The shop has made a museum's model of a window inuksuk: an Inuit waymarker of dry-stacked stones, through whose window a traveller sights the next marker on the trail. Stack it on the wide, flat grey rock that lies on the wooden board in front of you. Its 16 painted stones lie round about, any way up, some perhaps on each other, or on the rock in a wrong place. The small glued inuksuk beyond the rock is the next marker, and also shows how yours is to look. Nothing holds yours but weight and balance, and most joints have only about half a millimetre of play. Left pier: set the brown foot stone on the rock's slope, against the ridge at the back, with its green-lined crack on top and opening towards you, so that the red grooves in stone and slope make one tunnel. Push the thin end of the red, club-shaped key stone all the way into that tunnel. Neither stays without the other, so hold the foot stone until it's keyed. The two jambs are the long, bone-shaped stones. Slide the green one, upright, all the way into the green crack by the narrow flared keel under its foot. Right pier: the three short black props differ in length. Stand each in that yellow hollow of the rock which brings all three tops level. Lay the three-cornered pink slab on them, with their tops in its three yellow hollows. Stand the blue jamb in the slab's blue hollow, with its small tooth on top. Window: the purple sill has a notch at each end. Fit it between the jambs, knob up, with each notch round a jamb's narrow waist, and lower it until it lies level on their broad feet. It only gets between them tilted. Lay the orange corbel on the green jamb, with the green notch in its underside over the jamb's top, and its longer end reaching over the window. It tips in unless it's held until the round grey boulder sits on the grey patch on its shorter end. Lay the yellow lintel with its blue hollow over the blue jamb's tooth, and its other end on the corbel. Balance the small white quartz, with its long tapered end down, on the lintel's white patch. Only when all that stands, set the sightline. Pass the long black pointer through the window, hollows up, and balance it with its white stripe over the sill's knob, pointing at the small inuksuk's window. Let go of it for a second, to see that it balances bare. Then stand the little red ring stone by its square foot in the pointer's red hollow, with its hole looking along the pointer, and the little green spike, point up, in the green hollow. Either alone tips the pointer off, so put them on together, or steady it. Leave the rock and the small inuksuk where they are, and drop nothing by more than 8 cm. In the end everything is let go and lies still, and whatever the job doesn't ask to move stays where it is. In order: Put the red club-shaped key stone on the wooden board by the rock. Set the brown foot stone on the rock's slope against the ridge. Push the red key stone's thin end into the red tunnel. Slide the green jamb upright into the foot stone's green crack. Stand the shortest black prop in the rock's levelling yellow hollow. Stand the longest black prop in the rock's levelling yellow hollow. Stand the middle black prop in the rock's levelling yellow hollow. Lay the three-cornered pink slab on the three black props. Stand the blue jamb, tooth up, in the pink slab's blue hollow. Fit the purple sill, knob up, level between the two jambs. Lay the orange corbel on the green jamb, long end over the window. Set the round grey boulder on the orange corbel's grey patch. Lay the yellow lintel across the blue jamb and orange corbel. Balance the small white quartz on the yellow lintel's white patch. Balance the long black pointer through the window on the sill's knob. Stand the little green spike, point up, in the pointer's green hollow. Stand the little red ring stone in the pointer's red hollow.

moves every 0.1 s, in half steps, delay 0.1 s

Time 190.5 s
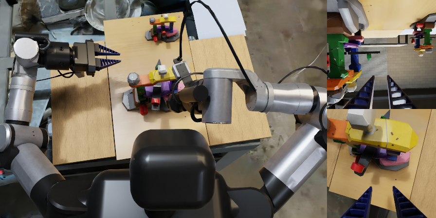C571 R515722334471588537589511545038e596665305 L466727376592537515484499599025e400710301

R554500471519468495500
R537500481513476494500
R528500488509484493500
R513500496505492497500
hold
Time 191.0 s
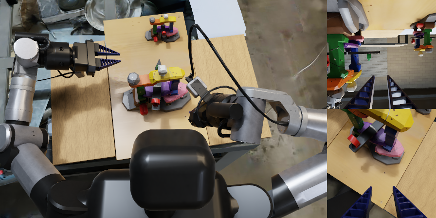C571 R526722329466585540575500566038e610665288 L466727376592537515484499599025e400710301

hold
hold
hold
hold
hold
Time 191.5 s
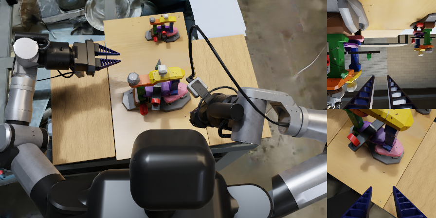C571 R526722329466585540575500566038e611665288 L466727376592537515484499599025e401710301

hold
hold
hold
hold
hold
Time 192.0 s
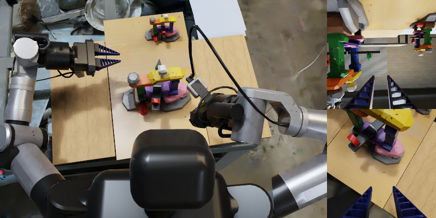C571 R526722329465585540575500566038e611665288 L466727376592537515484499599025e401710301

hold
hold
hold
hold
hold
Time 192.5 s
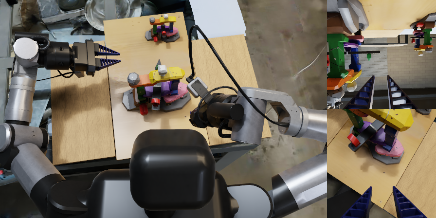C571 R526722329465585540575500566038e611665288 L466727376592537515484499599025e401710301

done
